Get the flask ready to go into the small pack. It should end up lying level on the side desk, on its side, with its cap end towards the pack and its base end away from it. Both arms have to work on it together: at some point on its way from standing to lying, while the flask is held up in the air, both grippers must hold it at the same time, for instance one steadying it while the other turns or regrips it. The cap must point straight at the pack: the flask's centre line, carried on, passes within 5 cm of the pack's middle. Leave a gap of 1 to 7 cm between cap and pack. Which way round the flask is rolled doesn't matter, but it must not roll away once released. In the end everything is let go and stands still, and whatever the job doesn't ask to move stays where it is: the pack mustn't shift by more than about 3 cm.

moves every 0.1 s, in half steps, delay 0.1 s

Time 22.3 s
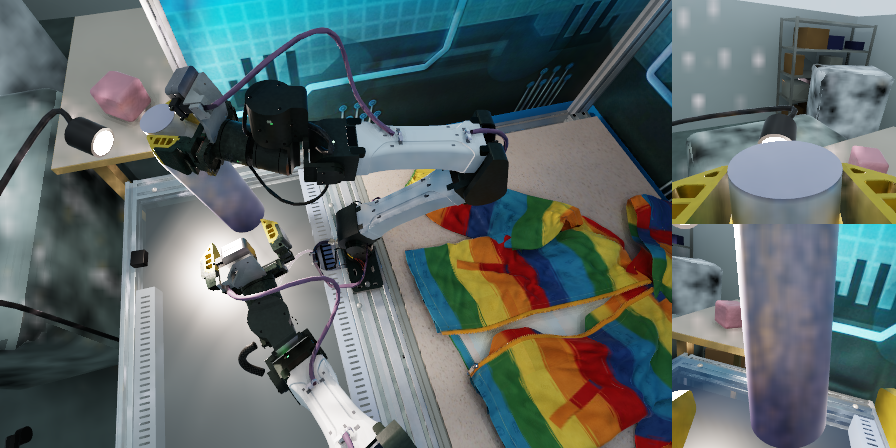C562 R460645321457488590590481540093 L441598341403495523524490597052

L498506501
L496506501
L498506501
L498506501
L496506501
L498506501
L498506501
R495502513 L498506501
R491504529 L498506501
R482508549 L498506501
R478520565 L498506501
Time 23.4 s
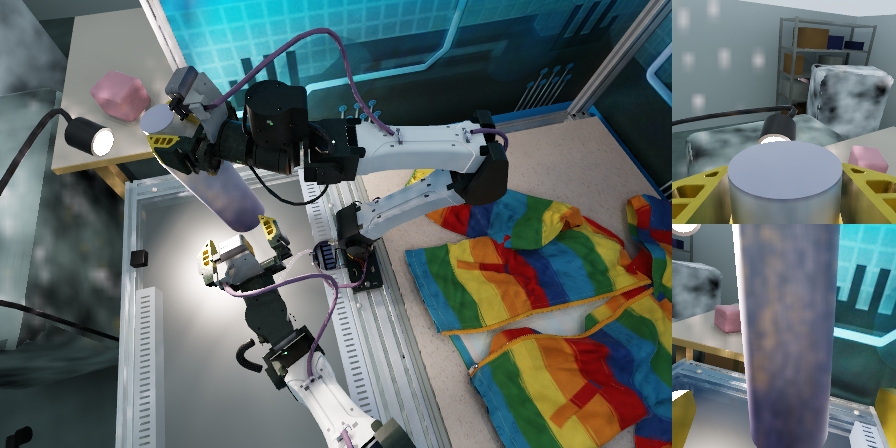C562 R458643323458486590590482540093 L441598341403495523524490597052

R479530569495500497500 L498506501
R481536569493498494500 L498504500
R483536562493498494500
R482532555493498494500
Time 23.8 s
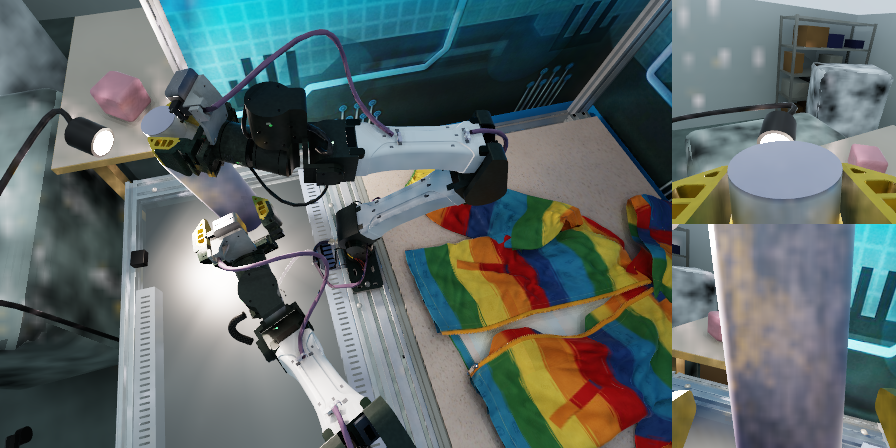C562 R454644334459484590590482539093 L441599341403496524524490597052

R485532546493498494500
R484530539493498494500
R488530532491498494500
R491530529491498496500
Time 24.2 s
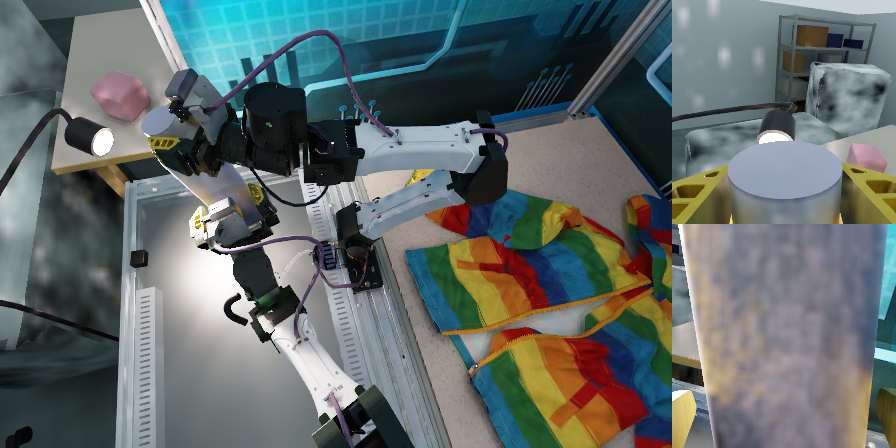C562 R451645341458484589590482539093 L441599341403496524524490596052

R497528522493498496500
R500528518493498496500
R503528513493498496500
R501524511495498497500
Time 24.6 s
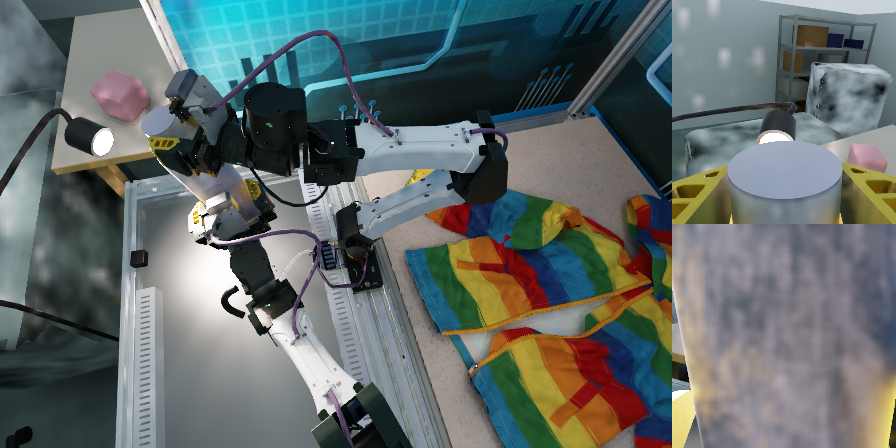C562 R450646343458486590590481539093 L441599341403496524524490597052

R502520509496500499478
R502518507496500499478
R501518504496498499487
R499520504496498499488
